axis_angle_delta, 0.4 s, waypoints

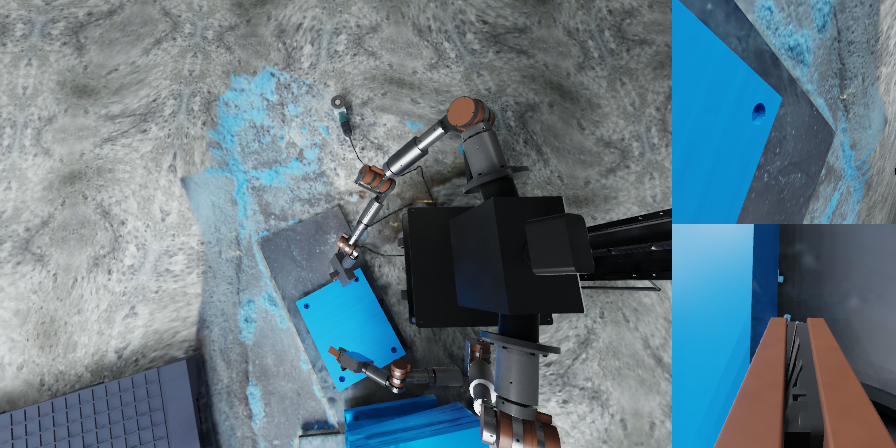R 438 34 55, 32 37 -87, 43 -88 -22, 0. L 443 341 218, 77 -32 -56, 52 -22 83, 67. Camera 444 62 1497, -1 -21 -98, -100 3 0

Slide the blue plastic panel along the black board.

right position: 0.0 -0.4 0.0; rotation: -0.23 0.94 -0.27 0.7
left position: 0.0 0.0 0.0; rotation: 0.78 0.56 0.28 0.9; gripper: 6.6
